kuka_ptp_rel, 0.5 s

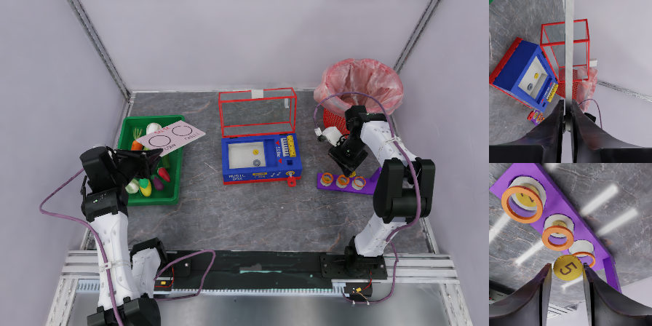R joints 0 100 75 -63 -3 -47, 300 -319 87, 3 7 -100, 73 -68 -2, 31. L joints 21 43 47 -33 30 -74, 263 279 268, 88 -22 -42, 40 -11 91, 6. Camera -159 7 949, 49 3 -87, 1 -100 -3

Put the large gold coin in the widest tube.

R: PTP_REL {A1 -4.99, A2 0.39, A3 -2.86, A4 1.88, A5 0.97, A6 -6.95}
R: GRIP(24.7)
L: GRIP(0.0)
